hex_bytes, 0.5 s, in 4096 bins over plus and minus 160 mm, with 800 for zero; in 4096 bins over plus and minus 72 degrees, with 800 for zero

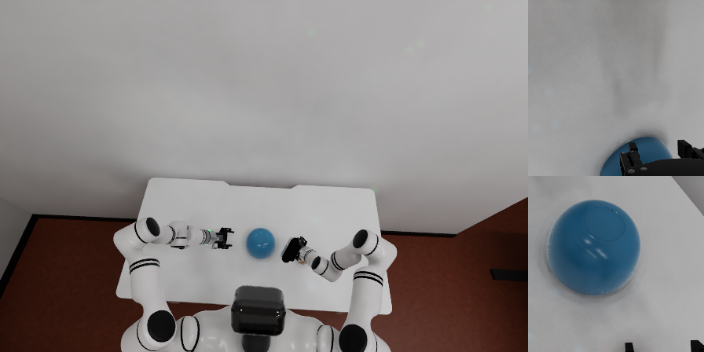R 146 1238 345, -17 87 46, 52 -32 79, 61. L -148 1229 376, 45 86 23, 13 -32 94, 52. Camera 1320, 0 87 49, 100 0 0

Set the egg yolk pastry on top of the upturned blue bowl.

51B76269295A7809C001079286460199B8006A0000
